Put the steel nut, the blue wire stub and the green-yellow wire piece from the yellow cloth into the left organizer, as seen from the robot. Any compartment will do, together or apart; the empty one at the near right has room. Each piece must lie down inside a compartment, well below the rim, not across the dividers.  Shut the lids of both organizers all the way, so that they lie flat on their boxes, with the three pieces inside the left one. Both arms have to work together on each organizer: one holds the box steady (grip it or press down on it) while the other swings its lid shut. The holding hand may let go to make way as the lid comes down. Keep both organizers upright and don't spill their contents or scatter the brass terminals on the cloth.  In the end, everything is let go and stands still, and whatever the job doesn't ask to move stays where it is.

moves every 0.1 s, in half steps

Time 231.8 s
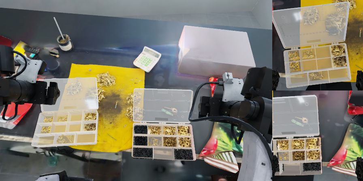C561 R567627303510588546599496486094 L429626314505586551600499492094

L505514526498498500460
L508530552496494500460
L512542576496490500462
L507534564498490500482
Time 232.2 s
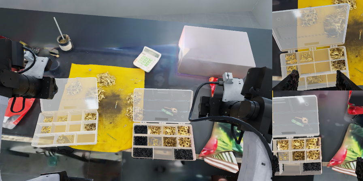C561 R567627303510588546599496486094 L431631320506587548600497493043

L505532564500488500490
L505532568502488502500
L510540580500488502500
L507532566500490502500
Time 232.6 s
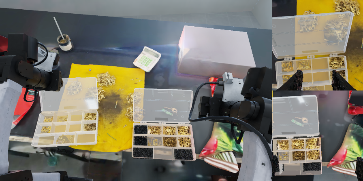C561 R567627303510588546599496486094 L433637330505589546600497496038

L505528568502488502500
L507522572504488502500
L512524586504486502500
L507516570504490502500
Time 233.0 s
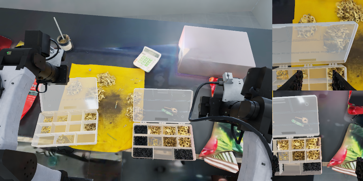C561 R567627303510588546599496486094 L435644339503590543600497501038

L507516570504488502500
L507516574504488502500
L510522588504488502500
L509520568504490502500
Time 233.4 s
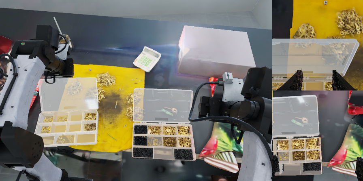C561 R567627303510588546599496486094 L436649350501591542600496505038

L509526564502488502500
L509522570502488502500
L512526586502488502500
L509526564500490502500
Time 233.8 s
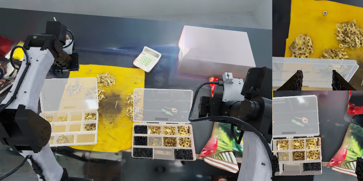C561 R567627303510588546599496486094 L438654361500591542600496509038

L509536554498490504500
L509538556498490504500
L511544572500490504500
L508540552498492502500
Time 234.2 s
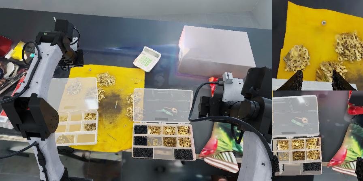C561 R567627303510588546599496486094 L439660370499591541599496512038

L508552544496492502500
L508552546498494502500
L509558560500494502500
L508550546500494504500
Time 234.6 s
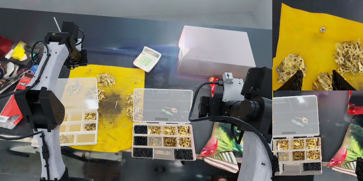C561 R567627303510588546599496486094 L440669377498592539599496514038

L508558542500496504500
L510560544
L511566556504496504500
L509574554504496504500
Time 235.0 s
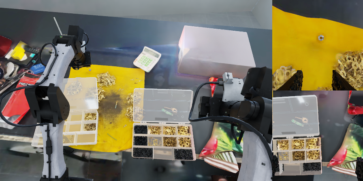C561 R567627303510588546599496486094 L441678382497592538599496515038

L506572540
L503558532
L501538526
L501540520
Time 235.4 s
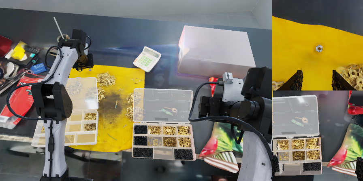C561 R567627303510588546599496486094 L442685386497592539599496515038

L499542516
L499544512
L498546508
L498546506
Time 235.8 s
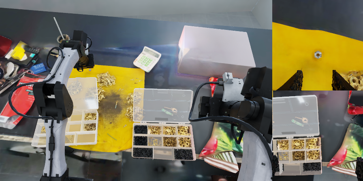C561 R567627303510588546599496486094 L442687389498591541599496515038

L498548504494496502500
L498552502494496502500
L496548502494496502500
L496532504
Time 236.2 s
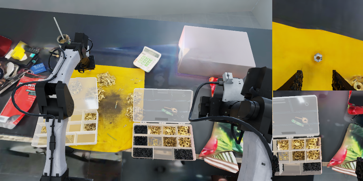C561 R567627303510588546599496486094 L442691389497592540599496516038

L498524504
L496522502
L496522502
L496522500
L496522500
